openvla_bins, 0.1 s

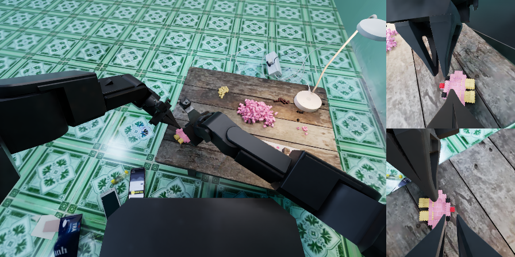R -9 3 604, -39 5 92, 74 -58 34, 14. L -54 -6 614, 76 62 21, -59 78 -21, 0. Base. Camera 570, 0 -50 -87

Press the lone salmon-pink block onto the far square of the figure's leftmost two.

128 128 128 128 128 128 41 128 127 128 128 128 128 0 128 128 128
